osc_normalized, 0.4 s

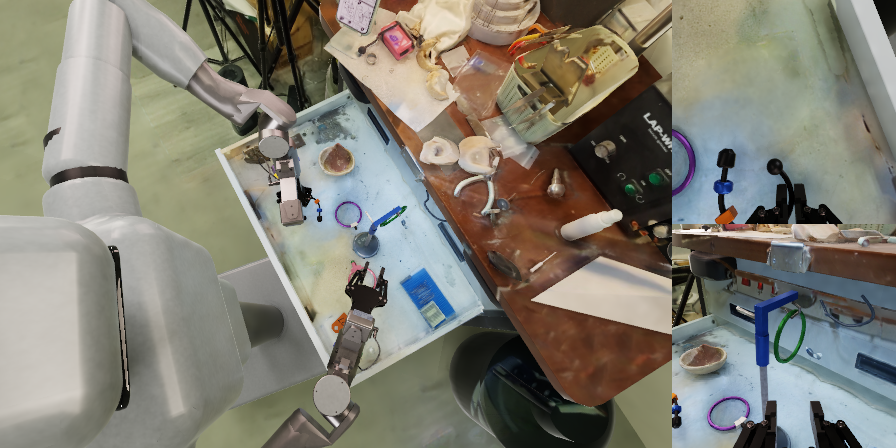R 351 -1 174, 63 75 -19, 77 -64 0, 27. L 239 226 50, -6 -34 -94, -98 19 0, 5. Camera 244 -56 924, 8 23 -97, 94 -34 0

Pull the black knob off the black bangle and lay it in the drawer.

[0.000, 0.000, 0.000, 0.000, 0.000, 0.000, 0.26, 0.045, -0.004, 0.086, 0.365, -0.085, -0.252, 1.00]
